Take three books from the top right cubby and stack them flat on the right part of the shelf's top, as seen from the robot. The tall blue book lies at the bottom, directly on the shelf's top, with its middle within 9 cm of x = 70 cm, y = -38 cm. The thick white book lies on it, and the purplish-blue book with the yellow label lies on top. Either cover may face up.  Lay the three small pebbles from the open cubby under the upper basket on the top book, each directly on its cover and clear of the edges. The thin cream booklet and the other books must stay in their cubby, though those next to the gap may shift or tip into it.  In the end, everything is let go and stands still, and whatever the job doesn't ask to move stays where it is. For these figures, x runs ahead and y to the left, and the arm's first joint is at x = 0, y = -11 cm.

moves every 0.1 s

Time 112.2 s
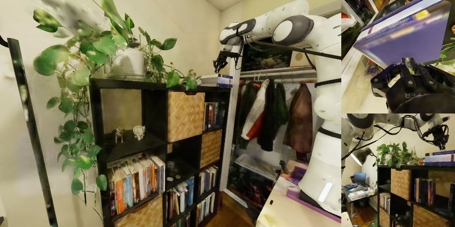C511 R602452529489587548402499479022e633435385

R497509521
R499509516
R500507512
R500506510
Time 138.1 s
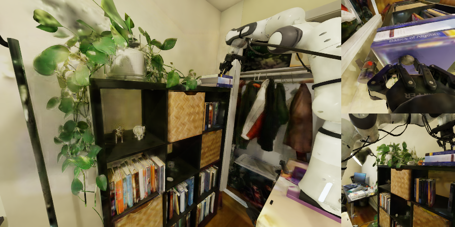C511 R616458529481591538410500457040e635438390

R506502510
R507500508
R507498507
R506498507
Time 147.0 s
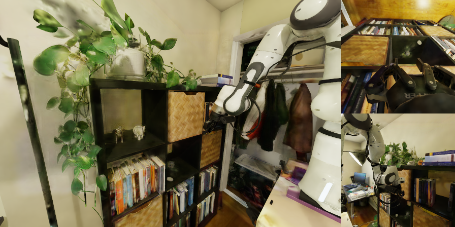C511 R564570447475593527421496439056e629430373

R478532509497499507500
R476533510497499507500
R472537509497499508500
R476531512497500507500
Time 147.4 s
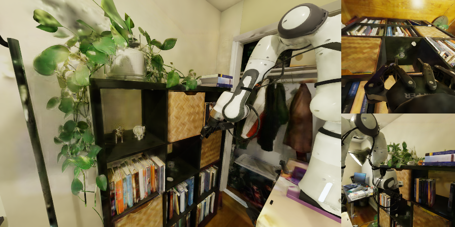C511 R558579442468592524423490437056e626435382

R475535512497500507500
R474537513496500508500
R472541511496499509500
R477535514497500507500
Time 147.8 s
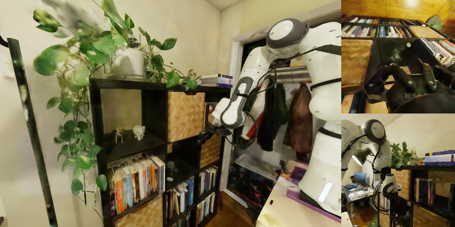C511 R552586439462591520425483436056e624441390

R477538514497499507500
R476541514497498507500
R473545512497498508500
R479537515498499507500
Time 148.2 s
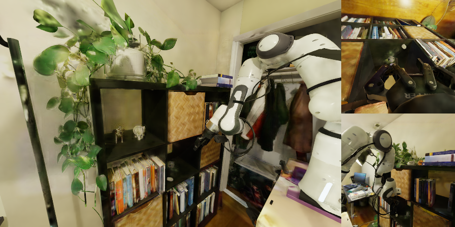C511 R545596435456588515429476434056e621451401

R480541515500496505500
R481545515503493502500
R479549513504491501500
R482544515504492500500
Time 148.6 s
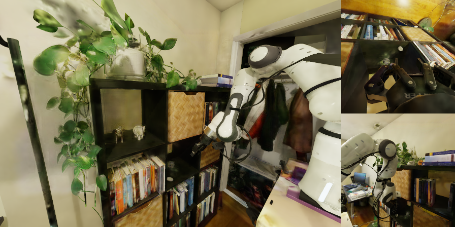C511 R540606433452587512435474429056e618461407

R483548514505492499500
R484552515506491499500
R484557515507489499500
R488550516506491499500
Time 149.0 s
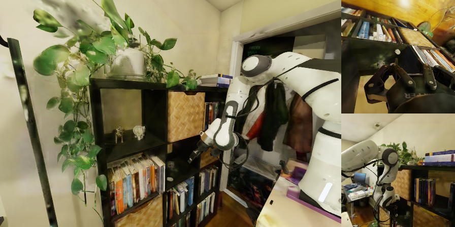C511 R535616430451587510442476422056e613471411

R488552517506491499500
R488555517506490498500
R487558516507489498500
R484562517508488498500
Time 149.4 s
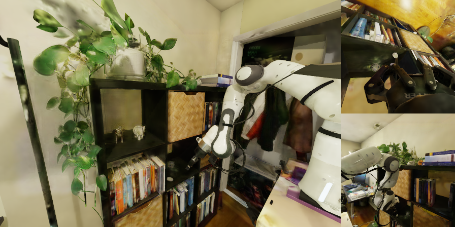C511 R532625428450586508450479416056e609480413

R483562518509488497500
R483558520510488497500
R483549525511490497500e482550498
R483540528511492497500e483542496
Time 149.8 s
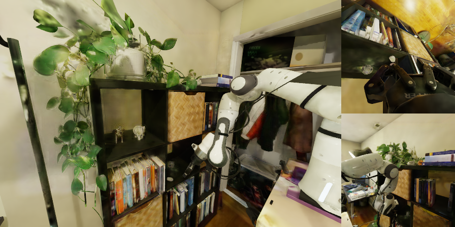C511 R526638428450586507462486409056e602493413

R486533530510495497500
R488528529509497497500
R491525526508498497500
R495524526507499497500
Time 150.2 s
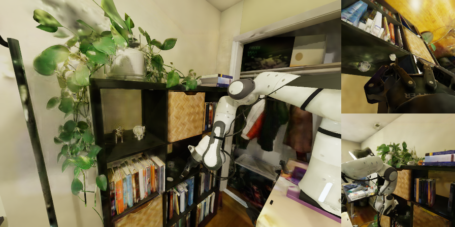C511 R521642430450586510467492406056e599498411

R497523525507499497500
R499523525506500497500
R499523525506500496500
R500522524506500497500
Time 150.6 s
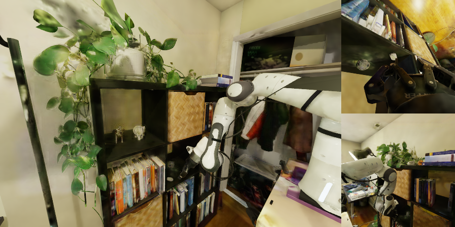C511 R518644432450586512469495405056e596500410

R502520522505500497500
R504518521504501497500
R506516520504501497500
R507516520503501497500
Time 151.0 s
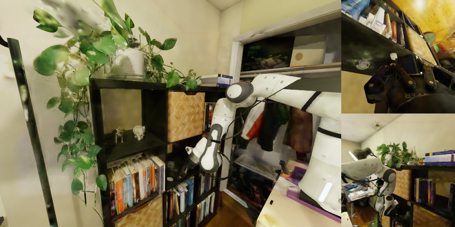C511 R518645433450586513469497405056e595501409

R507515519503501497500
R505514517502501498500
R503510512
R500505507
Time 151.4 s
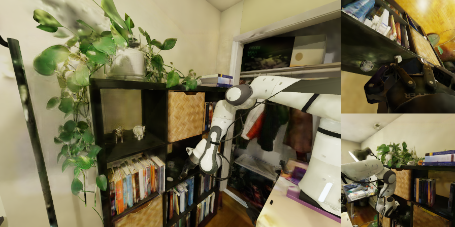C511 R519648437452586516468500405056e595504409

R499502502
hold
R500498498
R500498498
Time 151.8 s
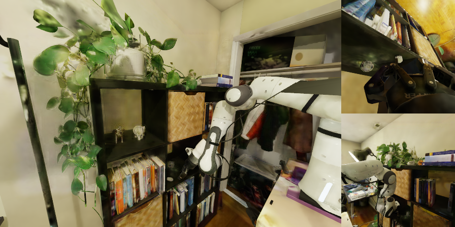C511 R519649437452586516469500405056e595505409

R501498498
R501498499
R501497499
R501497499
R501497499
R501497499
R491503505
R483509511
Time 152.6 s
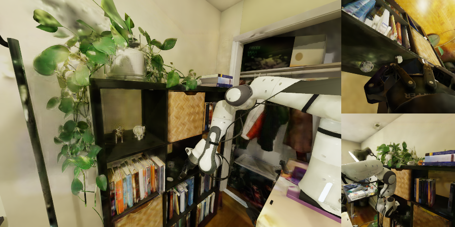C511 R519649438453587515469500405056e595505409

R474515517
R467520521
R465525522
R464529522
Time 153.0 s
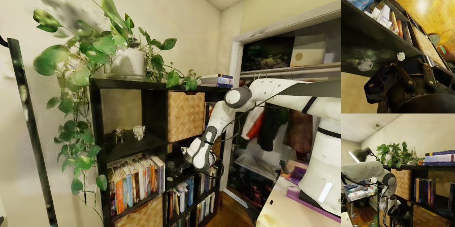C511 R511651442454588514469499405056e594509408

R466531521
R468532520502502502500
R476533517502501502500
R482534513502501502500
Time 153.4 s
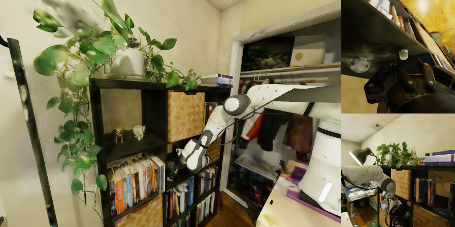C511 R503657446454588514469498405056e593518405

R487534510502501502500
R490533509503501502500
R492526507503501502500
R494519506502500502500
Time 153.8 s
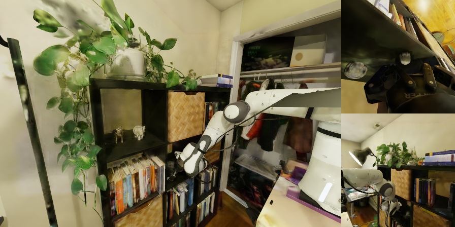C511 R501664447454588514468499405056e592527403

R496513505
R497509505
R499508505502500501460
R500508504502500501460
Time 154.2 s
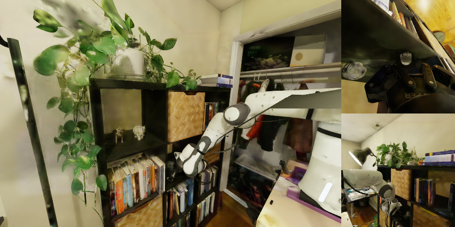C511 R500665448453587515468499405048e593529402

R501508502501500501460
R501506501501500501460
R501501499501500501466
R502501498501500500466
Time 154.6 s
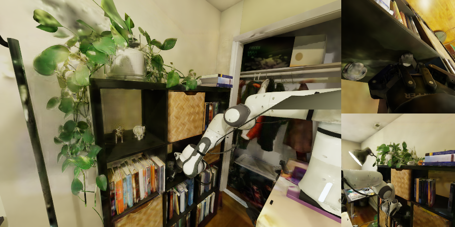C511 R500665449453587515468500405035e593531402

R502501498500500500466
R502501498
R502501498
R502501498
R502501498
R507486496
R512470495
R522462489
R531457486
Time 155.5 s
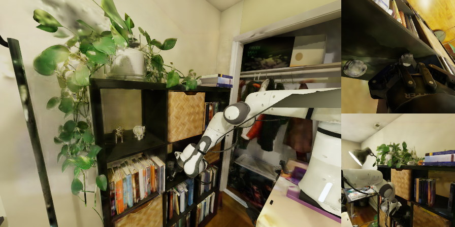C511 R500662448451586516469500405035e593527403

R531464489
R527473492
R520480495
R514485497
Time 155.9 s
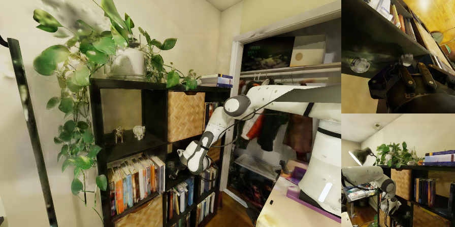C511 R505657446452586515470500405035e593518406

R511487498
R509490497
R507495495
R505499493
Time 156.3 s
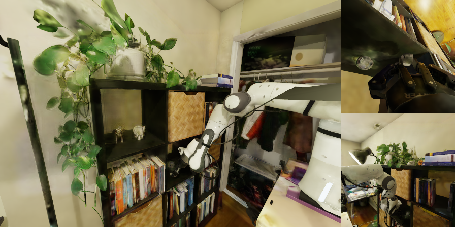C511 R507653446453587516468500405035e593514407

R502502494
R500504496
R499503499
R498502501
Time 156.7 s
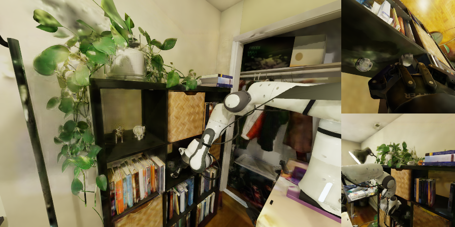C511 R508653445453587515468499405034e593513407

R497502502
R497502502
R497502502
R497502502
R497502502
R497502502
R498502501
R498503500
R498503500
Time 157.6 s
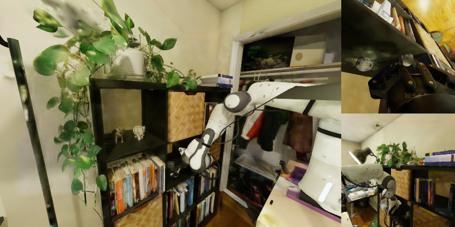C511 R508654445453587515468499405034e593513407

R499502499
hold
hold
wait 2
R512493493500504499490
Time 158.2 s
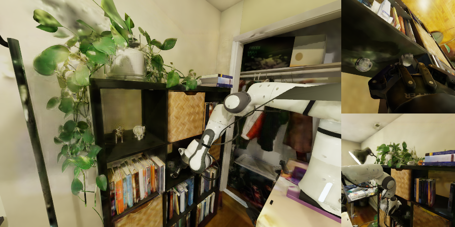C511 R508654445453587516468500405034e593514406

R523487485499507497490
R535482477498510495490
R534480476498509494490
R544466473497512493490
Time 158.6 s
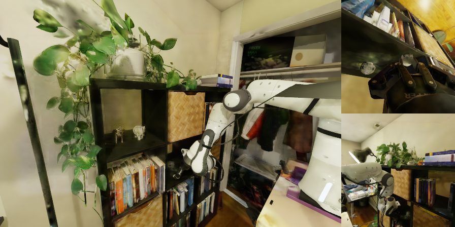C511 R513653441456587520459500409034e589508404

R554455469496515491490
R559442470495516490490
R548450475495511492490
R546443478495510492490
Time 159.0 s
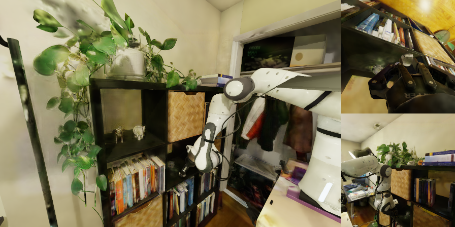C511 R523642436464590524448501415034e585493399

R545435484495510493490
R547427486494511492490
R537441486494507493490
R537436486493507492490
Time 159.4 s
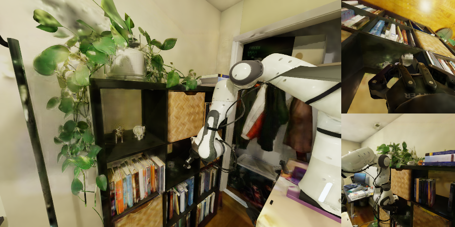C511 R531626437469592526440502420034e588475394

R539431487492508492490
R543424490492509492490
R536439489493507493490
R538436489492507494490
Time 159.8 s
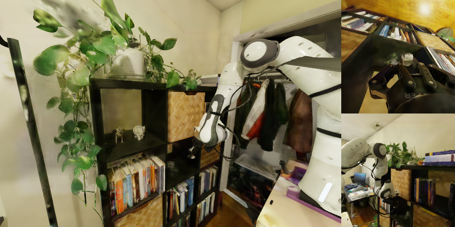C511 R538608439475594525434502425034e594457387

R540436491491507496490
R544431495491507498490e553437466
R547426501490507500490
R549423504490505501490
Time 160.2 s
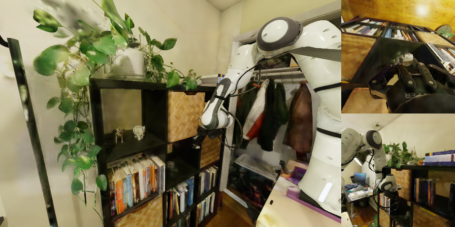C511 R547591443478595521427498432034e605443380

R550423506490504501490
R550424507490503502490
R550425507490503502490
R549426507491503502490
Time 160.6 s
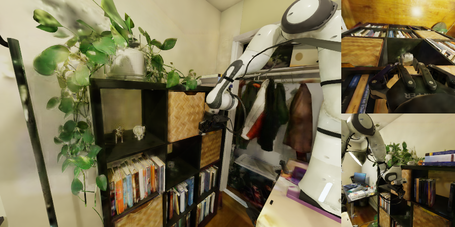C511 R557572450476596516423492437034e620432373

R548427507491503502490
R546428508492503502490
R544428509492503502490
R543428511492502502490
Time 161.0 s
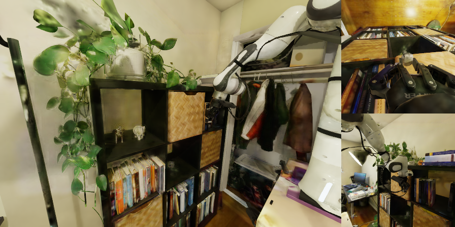C511 R569548457473596511419483444034e634426361

R541427512496502501490
R540427512499501500490
R539426511502500499490
R538426509503500498490
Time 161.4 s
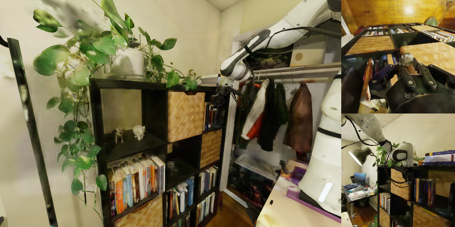C511 R579526463470594512418481446034e643424353

R537426509504501498490
R537426508504502498490
R537426508504502498490
R537426509504502497490
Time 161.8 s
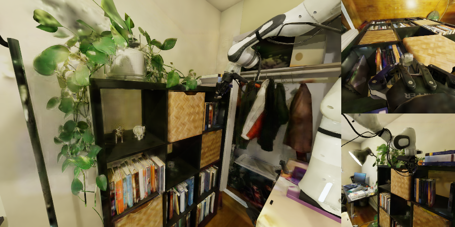C511 R587503469468593519417483447034e648423345

R537427510505502497490
R536427510505503497490
R536428511504503497490
R537429511504503497490
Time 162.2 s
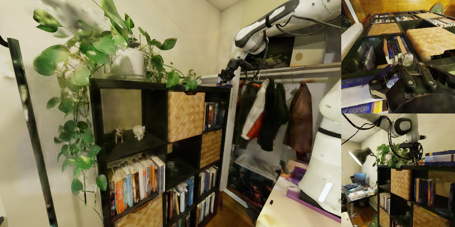C511 R595480474467590527416485448034e651423340

R537429512504503497490
R537429513504503496490e493499501
R535431514504502496490e491499507
R534432516504502496490
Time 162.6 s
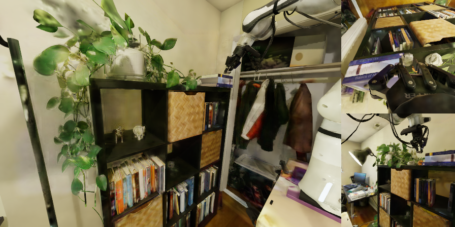C511 R604458478467588535414487450034e651423340

R523449526503500495490
R514465536503499494490
R508484535501499494490
R502499541500498494490
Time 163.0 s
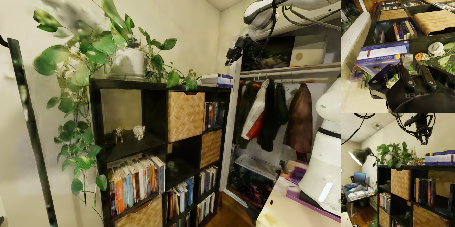C511 R606445486468586540413491451034e649423346

R498507544500497494490
R496509548500497494490
R497508539500497495490
R495507542501497496490
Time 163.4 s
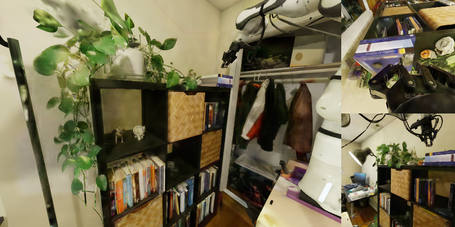C511 R604447498471587540414495450034e644424357

R494506544502497496490
R494505546502497497490
R496505542502497497490
R498511536502498497490
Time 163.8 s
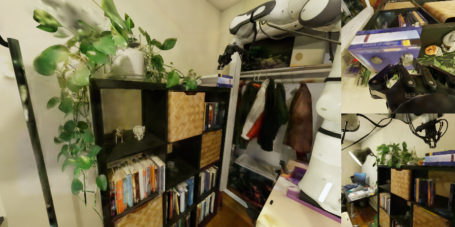C511 R600449508472587541414497449034e640426367

R501514528502498497490
R502515522501498498490
R503514517
R504512513
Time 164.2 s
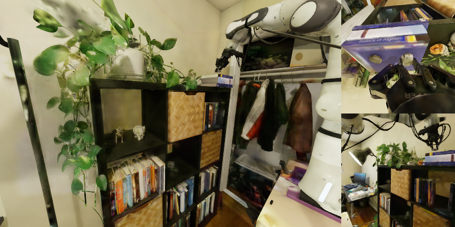C511 R598453514473587542414498449034e637428372

R505510512
R505509510
R505509510501498498490
R505509510
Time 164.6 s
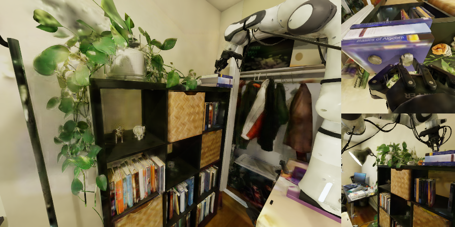C511 R598455516473587542414498449034e637429373

R505509509
R505507507
R506505505
R506503504
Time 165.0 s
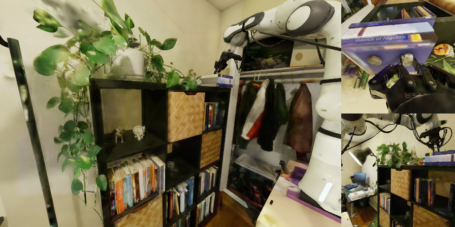C511 R598457517473587542414499449034e636429374

R506502503
R506502503
R506502503
R506502503
R504502502
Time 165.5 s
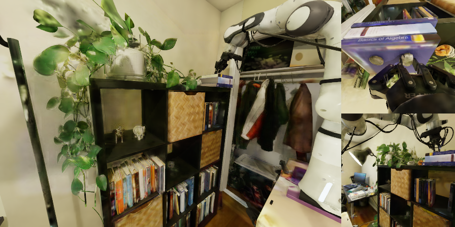C511 R599457518474587542415500448034e637429374

hold
hold
R498499499
R498499499
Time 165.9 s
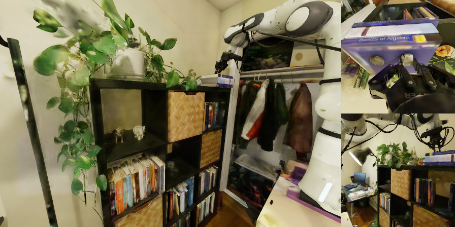C511 R599457518474587542415500447034e637429375

hold
hold
hold
R500501499500500500516
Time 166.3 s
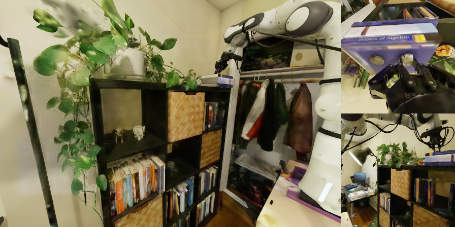C511 R599457518474587542415500447034e637429375

R500501499500500500516
R500501499500500500516
R500501499500500500509
hold
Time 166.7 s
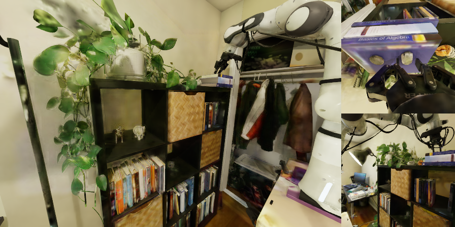C511 R599458518474587542415500447050e637429375

hold
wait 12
R503482495
R506464490
R509453478500500500519
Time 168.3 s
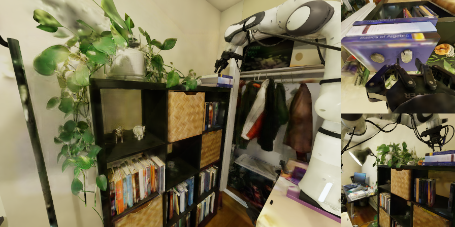C511 R599453517473586543415500447051e637429373

R512449466499500500520
R514451458498501500536
R516455453497501499526
R513470464497502498517
